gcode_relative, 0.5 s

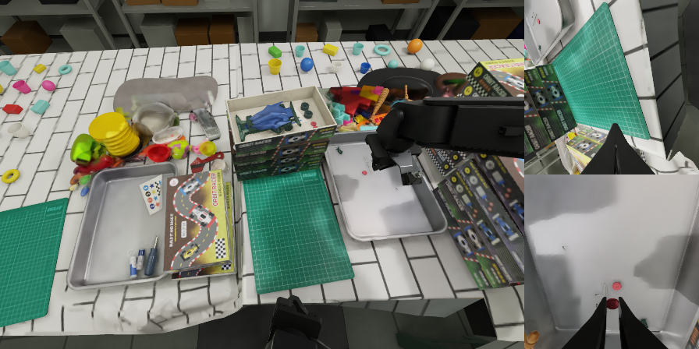R 531 -262 66, -3 -3 -100, -9 100 -2, 12. L 233 -27 84, 64 -18 -74, -71 21 -67, 0. Base. Camera 218 24 567, 50 1 -86, 0 -100 -1

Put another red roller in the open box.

T1 G91 G1 X19.3 Y60.6 Z102.7 A-0.3 B-0.9 C-26.9 S0.0
